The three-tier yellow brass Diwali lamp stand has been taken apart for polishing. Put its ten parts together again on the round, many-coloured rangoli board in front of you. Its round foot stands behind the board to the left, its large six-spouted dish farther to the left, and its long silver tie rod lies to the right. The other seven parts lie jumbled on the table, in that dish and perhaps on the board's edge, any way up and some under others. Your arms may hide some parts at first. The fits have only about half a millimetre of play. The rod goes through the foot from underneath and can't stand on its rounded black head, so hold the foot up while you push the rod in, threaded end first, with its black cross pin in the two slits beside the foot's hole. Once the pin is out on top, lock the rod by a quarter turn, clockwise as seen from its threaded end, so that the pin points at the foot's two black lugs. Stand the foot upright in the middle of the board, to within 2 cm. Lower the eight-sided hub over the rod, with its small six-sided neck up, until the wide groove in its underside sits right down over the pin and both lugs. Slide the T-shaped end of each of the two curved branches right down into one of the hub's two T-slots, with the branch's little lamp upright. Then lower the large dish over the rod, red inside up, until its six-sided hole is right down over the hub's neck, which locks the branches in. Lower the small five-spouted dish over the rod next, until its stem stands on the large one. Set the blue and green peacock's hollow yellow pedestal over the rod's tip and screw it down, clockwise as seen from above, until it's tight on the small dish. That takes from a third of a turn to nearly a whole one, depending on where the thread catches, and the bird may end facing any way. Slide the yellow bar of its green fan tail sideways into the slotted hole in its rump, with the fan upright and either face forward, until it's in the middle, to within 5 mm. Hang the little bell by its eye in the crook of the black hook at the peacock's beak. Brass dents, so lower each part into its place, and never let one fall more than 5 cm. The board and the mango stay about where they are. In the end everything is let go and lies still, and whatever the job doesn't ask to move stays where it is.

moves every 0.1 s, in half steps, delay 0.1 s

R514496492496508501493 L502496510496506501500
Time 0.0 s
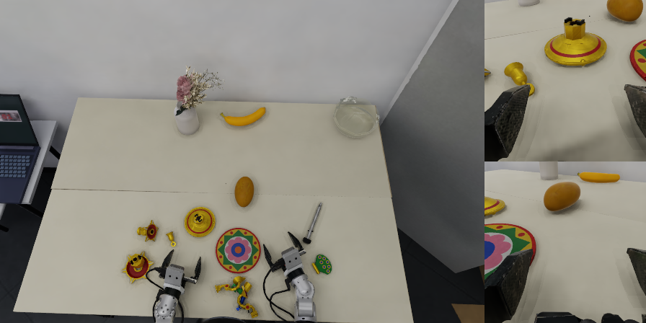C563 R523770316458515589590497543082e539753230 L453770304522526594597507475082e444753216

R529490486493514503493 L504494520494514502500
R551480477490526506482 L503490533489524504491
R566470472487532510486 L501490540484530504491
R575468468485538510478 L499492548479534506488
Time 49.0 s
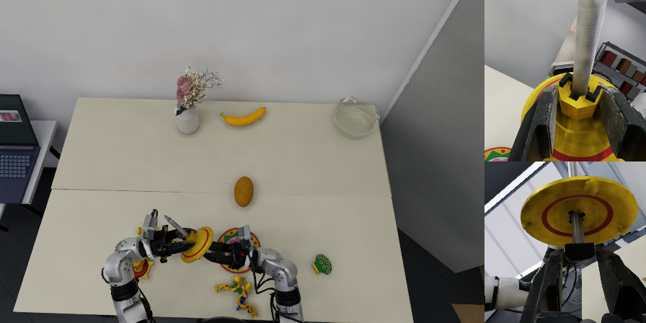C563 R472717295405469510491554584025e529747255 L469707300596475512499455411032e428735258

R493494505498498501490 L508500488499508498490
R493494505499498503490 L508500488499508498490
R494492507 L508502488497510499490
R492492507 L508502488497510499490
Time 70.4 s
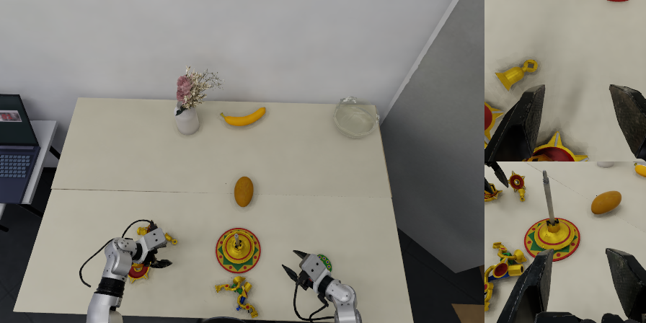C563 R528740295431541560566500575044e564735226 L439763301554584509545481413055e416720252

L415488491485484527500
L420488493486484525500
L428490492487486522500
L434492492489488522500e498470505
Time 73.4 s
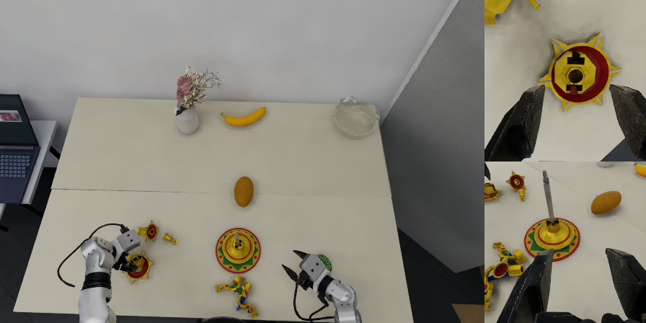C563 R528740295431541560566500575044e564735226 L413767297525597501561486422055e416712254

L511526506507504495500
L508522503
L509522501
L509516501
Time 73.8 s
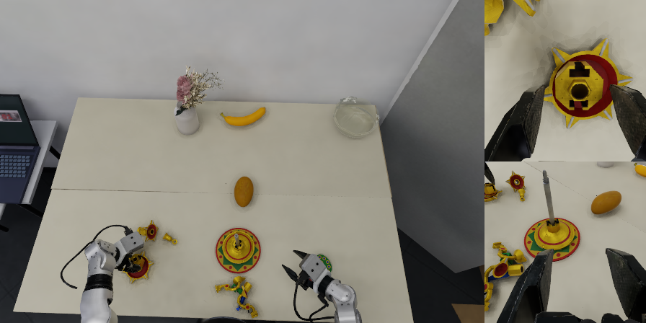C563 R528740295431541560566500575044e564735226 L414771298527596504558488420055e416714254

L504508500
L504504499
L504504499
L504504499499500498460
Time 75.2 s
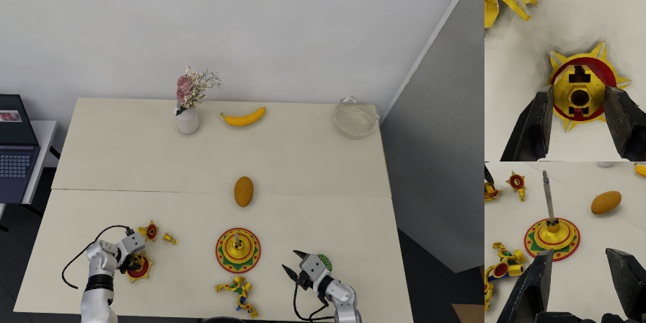C563 R528740295431541560566500575044e564735226 L415771298527596504558487419038e416714254

L499452503
L499464503
L499480503
L497488503
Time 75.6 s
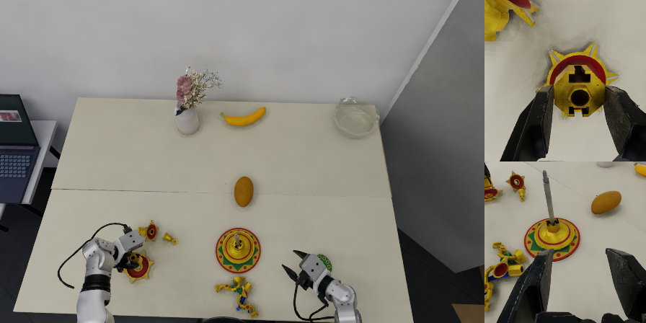C563 R528740295431541560566500575044e564735226 L415766298527596504558487419038e415711253

L495488504
L495488504
L495490504
L497492503
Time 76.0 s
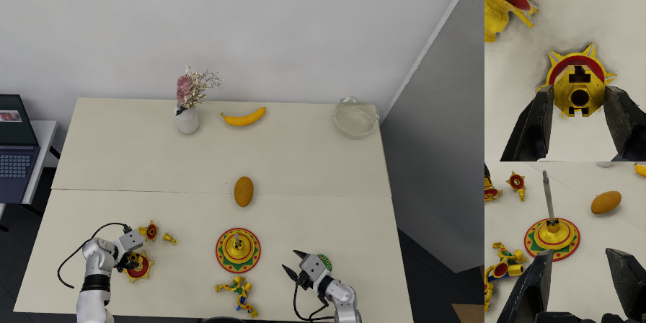C563 R528740295431541560566500575044e564735226 L415765298527596504558487419038e415711253

L498496501
L498498501
hold
hold
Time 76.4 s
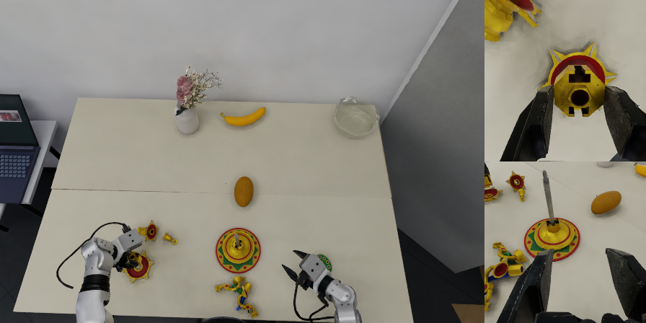C563 R528740295431541560566500575044e564735226 L415764298527596505558488420038e415711252

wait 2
R490496497508500499500 L516494502505500496490
R483494494514500497500 L530488505512498491490
R468488491526500494505 L555480508520498486490
R460486490534500493505 L571474511527498481490
R452484487539500491505 L585470514532498477490
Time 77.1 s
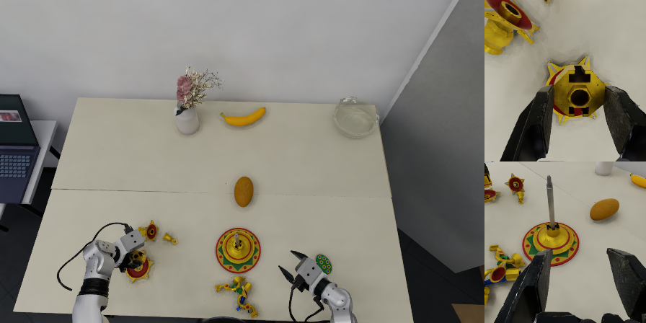C563 R525739294433536565567492574047e562737224 L419762299531594513558492419038e413709249

R449484486541498490500 L590466516533498474490
R461486489529498493500 L569474511524500480490
R456490492530498495500 L567472512524500480490
R446494494534498493500 L571470515528498478490
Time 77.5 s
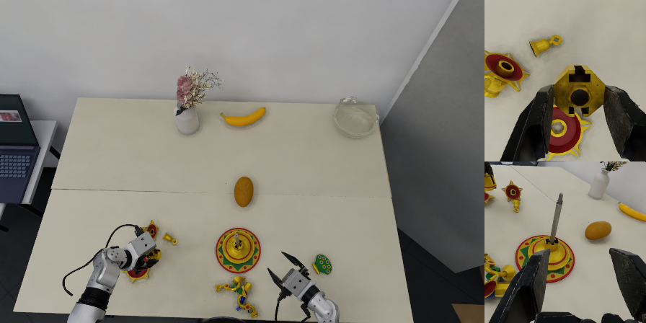C563 R518737292435525571566473570050e558741219 L432757300542586528558498419038e412706244

R452496493528498495500e490506485 L560474511523498482490
R441498498530498495500e490506497 L565472511525500482490
R426502499532498494500 L570470513529498480490
R435502498526498496500 L558474509523498482490
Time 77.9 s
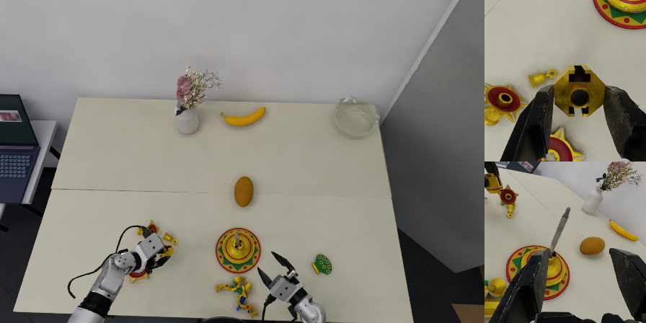C563 R510736293436514576565458563050e556743218 L442753302549577541560505420038e411704241

R432508503525496497500 L556474510521498483490
R426514508525498497500 L555472513523498482490
R419516508526498496500 L559474509523500482490
R415520508526496494500 L557474508523498482490
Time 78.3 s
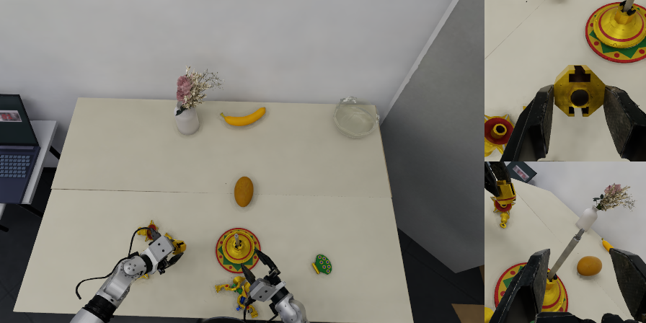C563 R499737295436503577564446555050e551747222 L452749304555566551561511421038e411704241

R413520509526496494500 L555476508521498483490
R411520509526496496500 L552476507519498484490
R438514501516496498500 L535484506513500489490
R444512499514496497500 L525488503509500490490
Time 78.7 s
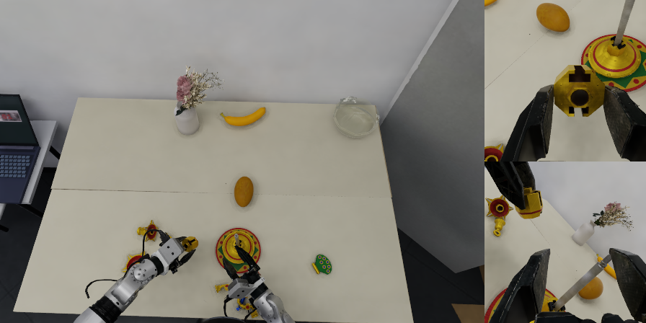C563 R486741298436494577561436546050e544751228 L460745306560554559562515423038e411706241

R444508501514496499500 L520490503508498493490
R441508504517498500500 L522492502508498493490
R448508499514496499500 L518494502506500493490
R457504495511496500500 L513494501506500493490
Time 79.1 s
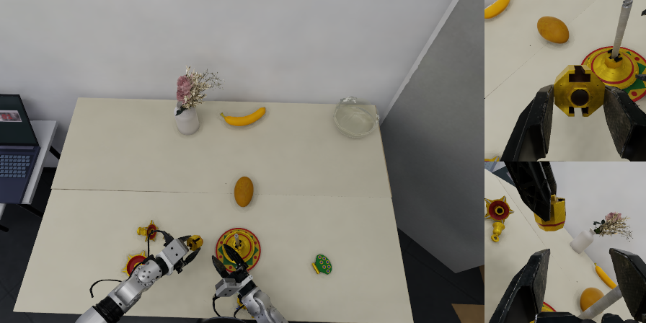C563 R478743300436489576560430540050e539753232 L464744306561549562563516424038e411708242

R464500495509496501500 L509496501
R467498494507496502500 L506498500
R470496495507496502500 L504500500
R470494495507496502500
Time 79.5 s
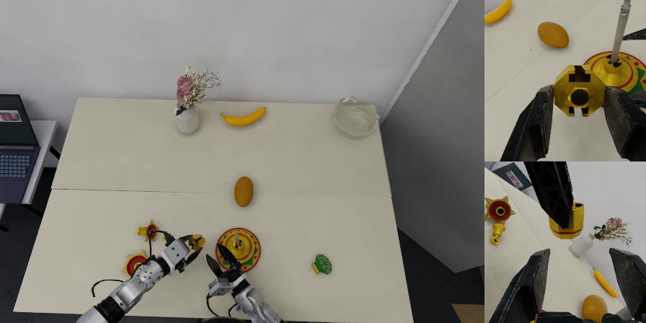C563 R474745301436487576558428537050e537753235 L465743306562547563564516425038e411708242

R469494493508496503500
R469494493508496503500
R473494491505496502500
R479490491503494503500
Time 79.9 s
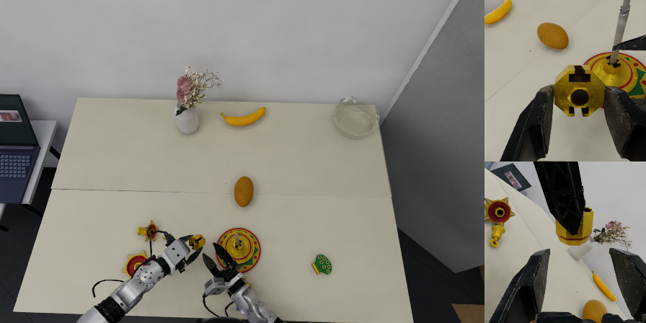C563 R471746302436485575558426534050e535753236 L465743306562547563564516425038e411709242

R483490490503494503500
R485488489503496503500
R487490490
R487490490
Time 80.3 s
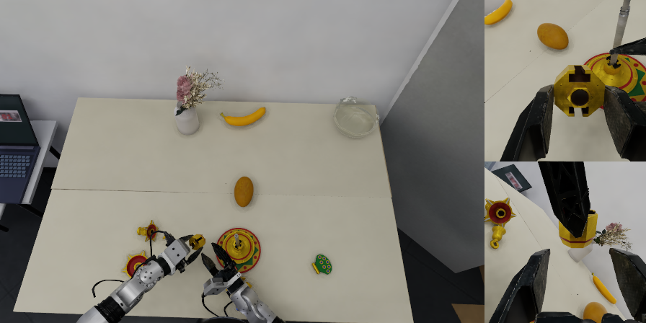C563 R471746302436484575557426534050e534753237 L465743306562546563564516425038e411709242

R490490491
R493492494
R497494497
R497496499
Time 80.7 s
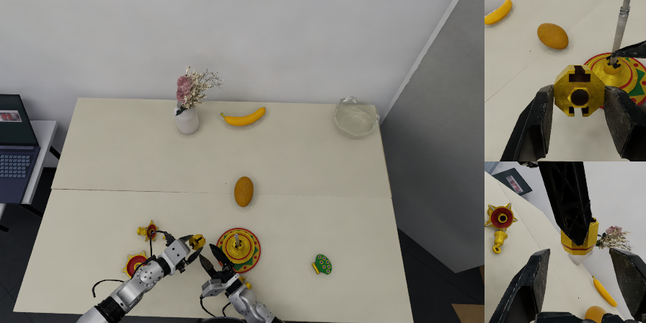C563 R469745301435483574558426534050e534754237 L465743306562546563564516425038e411709242

hold
hold
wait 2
R490498513
R482496520498500501500
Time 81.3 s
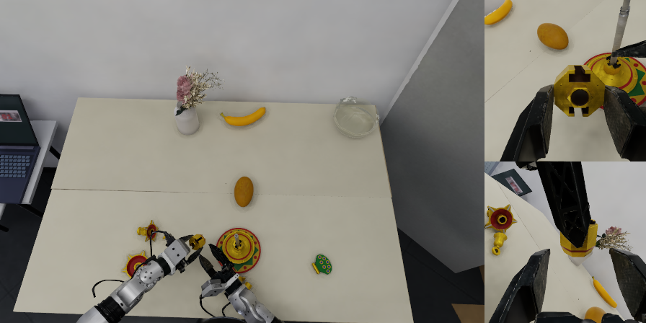C563 R469744301435482574558426534050e533754237 L465743306562546563564516425038e411709242

R485500521
R491506521
R493506520
R492504518
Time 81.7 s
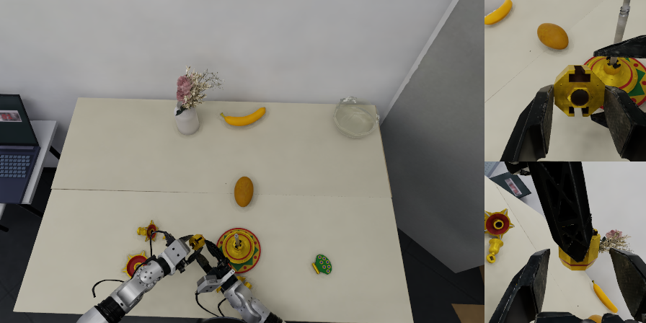C563 R466743304435482573558426534050e531753240 L465743306562546563564516425038e411709242

R494504517
R494502517
R497504514
R495504515
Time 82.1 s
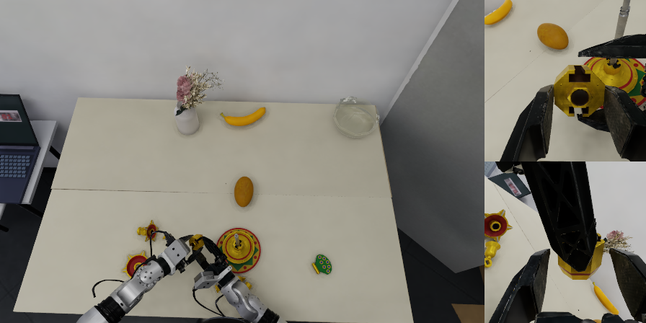C563 R464742306435482573558426534050e529753242 L465743306562546563564516425038e411709242

R493502516
R496500512
R501504508
R502502506
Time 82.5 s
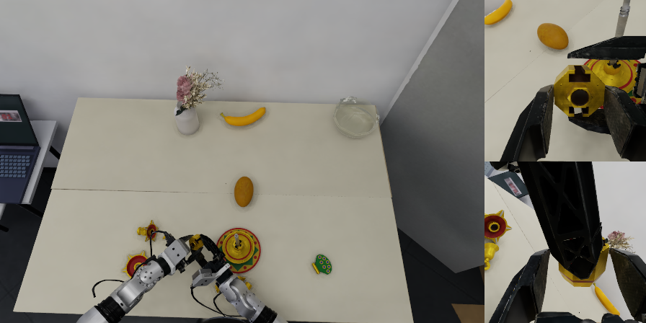C563 R463742307434483573558426534050e527753244 L465743306562546563564516425038e411709242

R502502506
R502502506
R502502506496502501460
R502502506498502501460
R501502502498500501463
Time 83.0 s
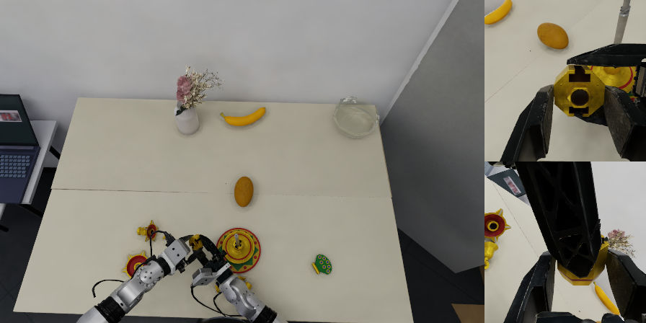C563 R463743308435483574558426534038e527752244 L465743306562546563564516425038e411709242

R501500502498500501463
R501500502498500501463
hold
hold
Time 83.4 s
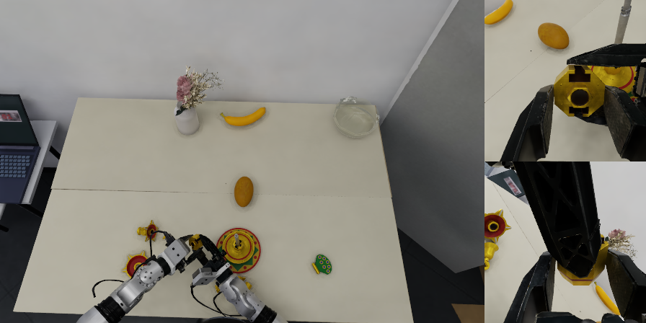C563 R463743308435483574558427535038e527752244 L465743306562546563564516425038e411709242

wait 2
L500500500500500500514
L500498500500500500511
L500500500500500500509
R498496494
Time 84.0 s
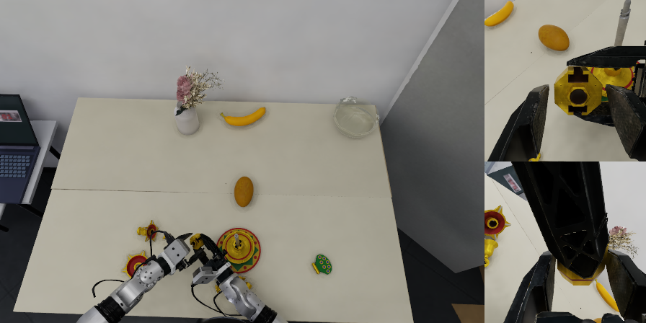C563 R463743309436485575558427535038e527752244 L465743307563546563564517425048e411709242

R498496494
R499496496
L493498492
L485492484
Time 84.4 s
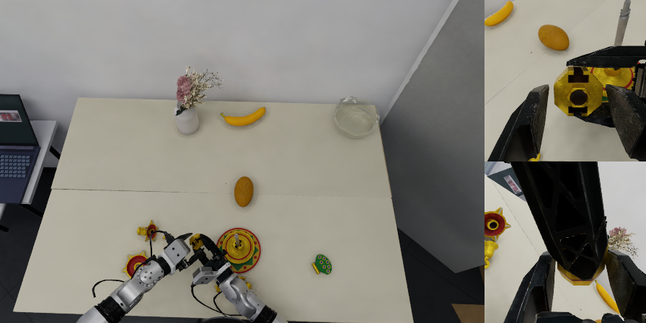C563 R463743308435484574559427535038e527752244 L465743306562546563564517425048e411708241

L477482475
L476474471
L477470470
L483470472
